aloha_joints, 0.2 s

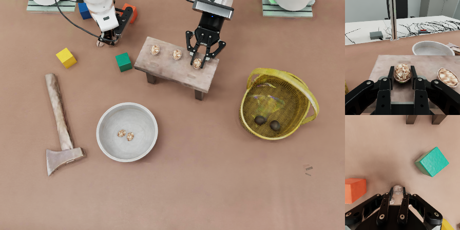R joints 37 11 13 -159 -17 169 -4, 221 -220 18, 0 0 -100, 94 -35 0, 35. L joints -151 -44 99 -150 145 100 -132, 426 111 209, 91 -30 -28, -31 -95 0, 32. Camera 873 49 1033, -31 -2 -95, -3 100 -1
[-2.642, -0.759, 1.731, -2.619, 2.538, 1.745, -2.304, 0.36, 0.639, 0.191, 0.229, -2.773, -0.292, 2.956, -0.075, 0.40]

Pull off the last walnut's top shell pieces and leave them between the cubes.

[-2.639, -0.764, 1.733, -2.620, 2.542, 1.753, -2.307, 0.00, 0.639, 0.190, 0.229, -2.772, -0.291, 2.950, -0.075, 0.01]
